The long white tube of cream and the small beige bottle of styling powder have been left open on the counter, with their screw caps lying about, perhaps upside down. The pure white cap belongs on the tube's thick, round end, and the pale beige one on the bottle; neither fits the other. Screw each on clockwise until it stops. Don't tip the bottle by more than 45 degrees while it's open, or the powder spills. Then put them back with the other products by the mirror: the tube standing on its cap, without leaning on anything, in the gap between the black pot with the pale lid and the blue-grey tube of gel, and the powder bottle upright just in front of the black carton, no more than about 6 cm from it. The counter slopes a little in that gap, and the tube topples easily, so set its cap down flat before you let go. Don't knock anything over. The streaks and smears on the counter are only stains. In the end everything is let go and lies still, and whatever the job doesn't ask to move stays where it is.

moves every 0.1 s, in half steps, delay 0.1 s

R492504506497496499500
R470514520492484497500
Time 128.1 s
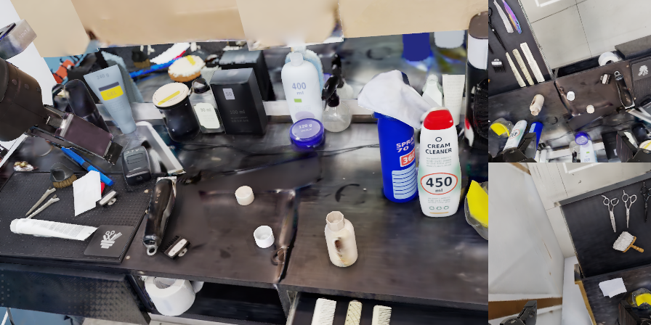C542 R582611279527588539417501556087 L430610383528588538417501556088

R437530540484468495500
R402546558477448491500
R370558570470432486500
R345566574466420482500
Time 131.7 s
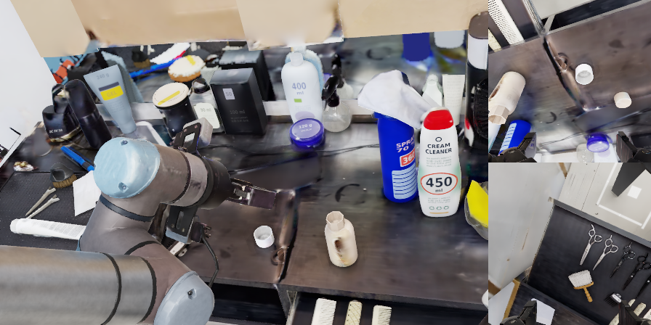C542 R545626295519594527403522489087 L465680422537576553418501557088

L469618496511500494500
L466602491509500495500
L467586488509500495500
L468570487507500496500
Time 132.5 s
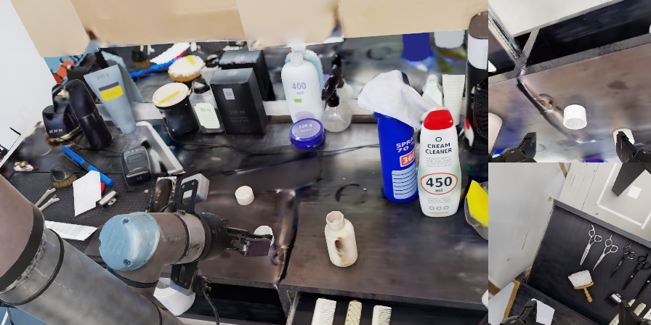C542 R544626295519594527403522489087 L458701420540571558418500557088

L495508498
L497504499
hold
hold
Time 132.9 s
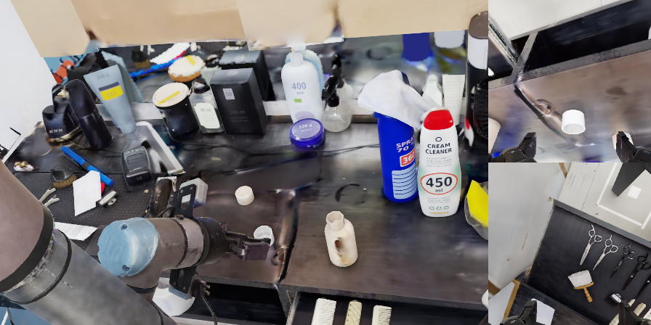C542 R544626295519594527403522489087 L457703420540571558418500557088

hold
hold
R497502504502498499500 L505508506500500500467
R495504507502496499500 L511518512500500500467
R492506511504494498500 L516526519500500500467
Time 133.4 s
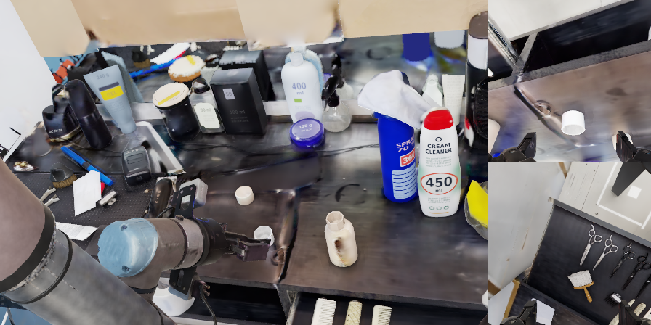C542 R544626295519594527403522489087 L457703420540571558418500557088

R490506514504492498500 L519530524
R488506515504492500500 L523532526500500500473
R490506512504494500500 L518526522500500500488
R487508518506492499500 L517524520
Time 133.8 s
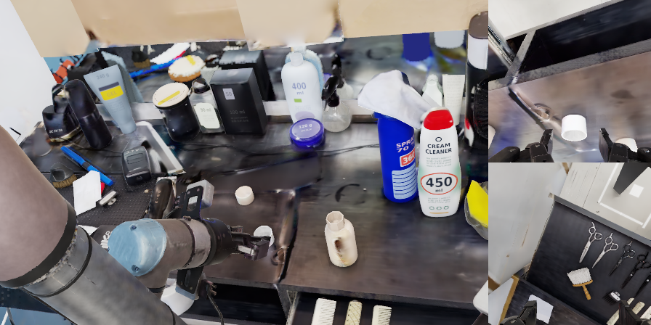C542 R543626296518594529404523487087 L459707422540571558418500557055

R482510525508488498500 L515522519
R478512532510484497500 L515522519
R474514536511482499500 L515522519
R475514534511484499500 L514518518
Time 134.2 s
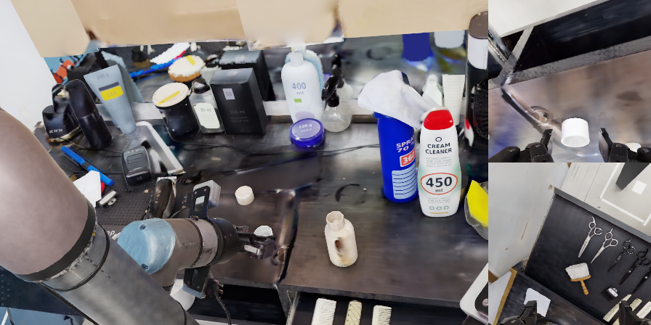C542 R542628299518593533404524483087 L461709425540571558418500557054

R476514535511482499500 L510514515
R476514535511482499500 L508510511
R474516536510482497500 L506508508
R473516539510482497500 L505506506
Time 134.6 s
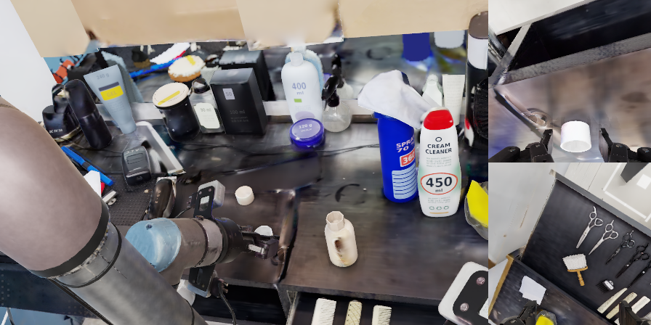C542 R539629303516591538406525478087 L462712426540571558418500557054

R476516535510484497500 L505504506
R474516536510484497500 L503502505
R474516536512482496500 L502500504
R473516539512482496500
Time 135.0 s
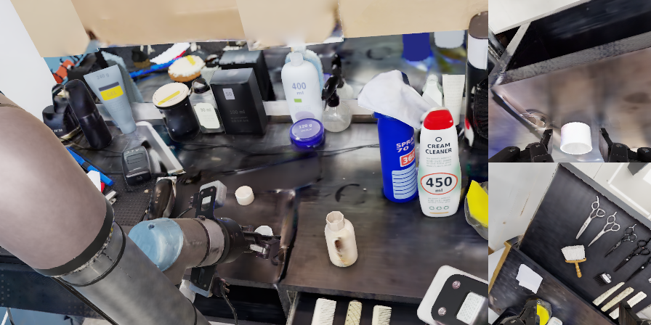C542 R536631308514589543408528472087 L463712427540571558418500557054

R473516539512482496500
R476516535510482497500
R476516535510482497500 L503500501502500499460
R474516536512482496500 L503500501502500499460
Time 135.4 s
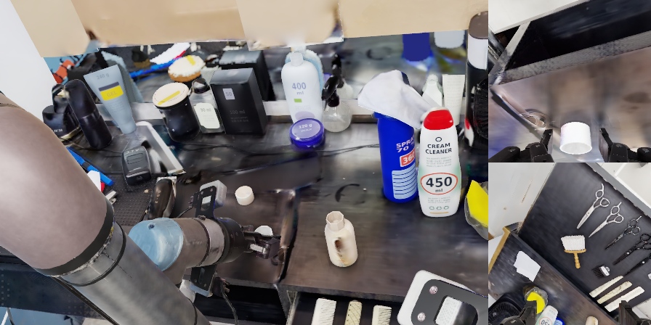C542 R532633312512587548411530467087 L463712427540571558418500557054

R475516538512482496500 L501500502502500499460
R473516539513482495500
R476516535512484496500 L502500499500500500460
R474516536512484496500 L502488499500500500465
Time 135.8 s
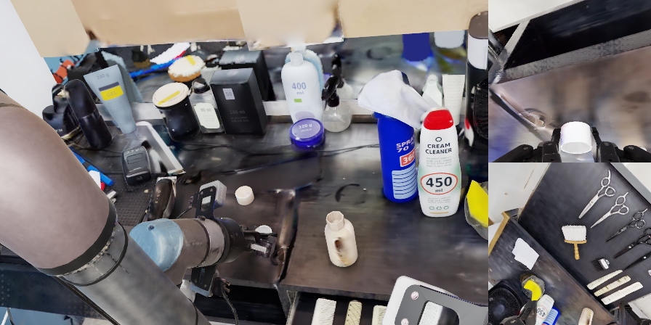C542 R529634316510584553414534462087 L463712427540570559418500557035

R474516536512484496500 L502476499498500501465
R472516537512484496500 L500464500497500499465
R473516539512484494500 L500456500
R476514535511484494500 L499458498
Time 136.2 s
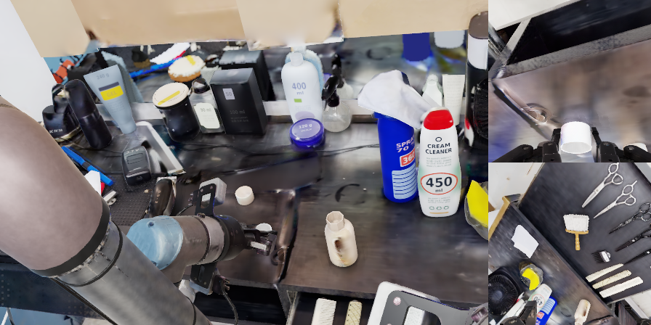C542 R526636321508582557417537458087 L463710427540571558418500557035

R476516535511484494500 L498456496492498497490
R474516536512484494500 L501458493487496496490
R472516537512484494500 L502456490480496497490
R472516537512484494500 L503454489477494494490
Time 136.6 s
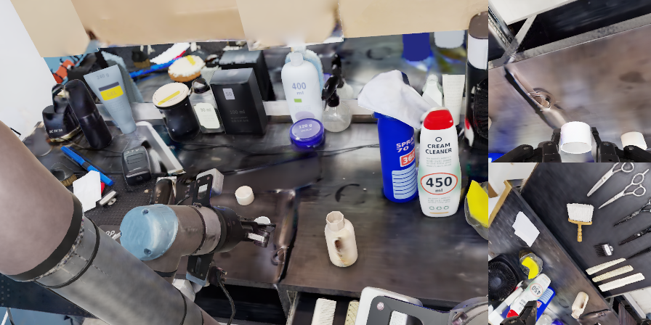C542 R523638325506579562421541455087 L463705427540572557417502556035

R475516534512484494500 L504458491478494496490
R476516535512484494500 L503462489475494495490
R474516536512484494500 L503468489475494495490
R472516537512484494500 L503472489473494496490
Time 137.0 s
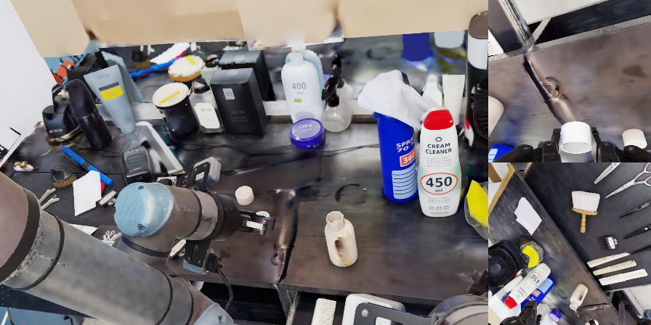C542 R520640329504575566425546452087 L464700426541576550416509554035

R473516539512484494500 L503474489472494494490
R475514534512486494500 L503476489475494495490
R476514535512486494500 L503478489475494495490
R474516536512486494500 L503478489475494495490
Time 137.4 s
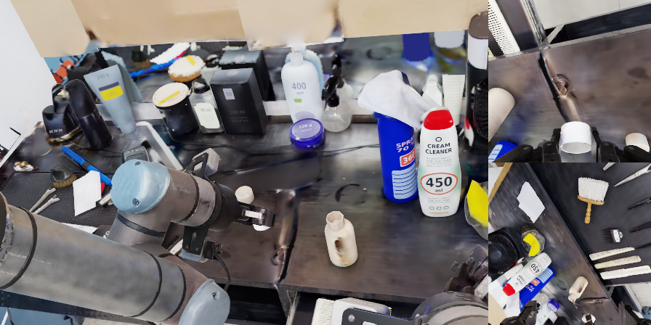C542 R517641334501571570430550450087 L465698424541581543415516551035

R472516537514486493500 L503478489473494496490
R472516537514486493500 L505478488473492496490
R475516534512486494500 L503480489476494497490
R475516534512486494500 L503480489474492498490
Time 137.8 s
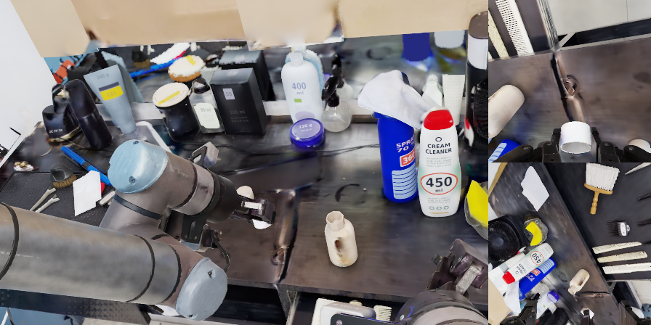C542 R514643338499567574434555449087 L465695423541584535415523547035

R474516536514486493500 L503480489474492498490
R472516537513486491500 L503480489474492498490
R472516537513486491500 L504480487472492499490
R475514534513486491500 L503482489474492498490
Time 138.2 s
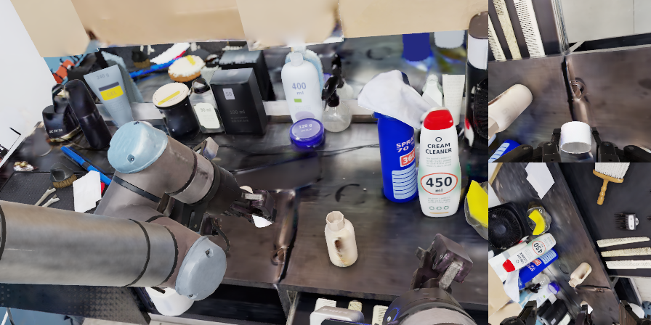C542 R511645342497563577439560449087 L466693422541587527413528542035

R475516534513488491500 L503480489474492498490
R474516536514488493500 L503480489475492500490
R472516537514488493500 L503480489473492500490
R472516537514486493500 L504478487473492500490
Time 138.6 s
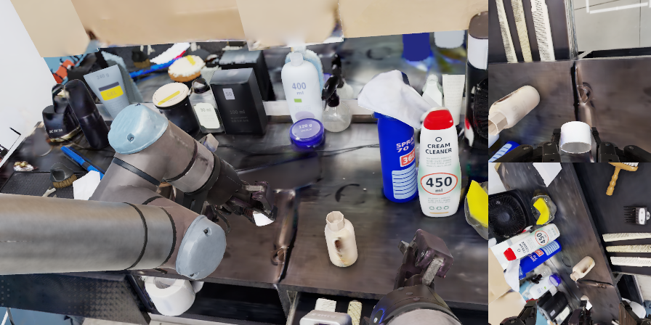C542 R508646347495559581444565449087 L467691420541589519412533536035

R475514534513488491500 L503480489475492500490
R475516534513488491500 L502480487475492500490
R474516536513488491500 L503480489473492500490
R474516536515488490500 L502480487474492502490
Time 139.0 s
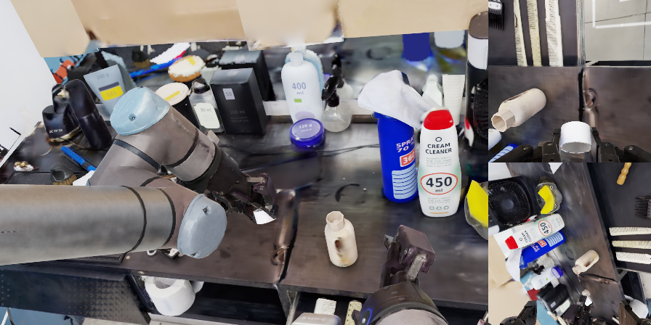C542 R505648351493554584449570450087 L468690419540591511411536529035

R473516539515488490500 L504478487472492503490
R476514535515488490500 L503480489474492502490
R474512536515488490500 L503480489474492502490
R474514536515488490500 L503480489474490502490
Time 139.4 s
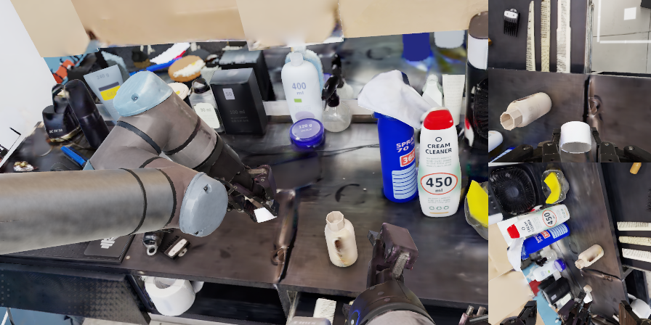C542 R502650355491550586454575452087 L468687418539592502410538523035

R472514537515488490500 L502482487473490505490
R473514539515488490500 L502482487473490505490
R476512535513490491500 L502484487475492504490
R476514535515490490500 L503482489475492504490
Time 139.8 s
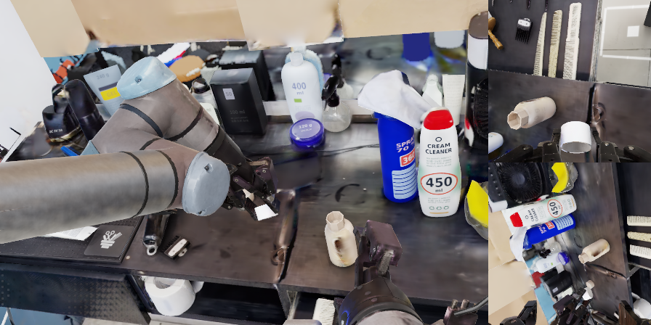C542 R499652360489545589459579455087 L469685416538592494409539515035

R474514536515490490500 L503482489475492504490
R474514536517490489500 L503482489473492505490
R473514539517490489500 L504482487474490507490
R476514535515490490500 L502482487476492506490
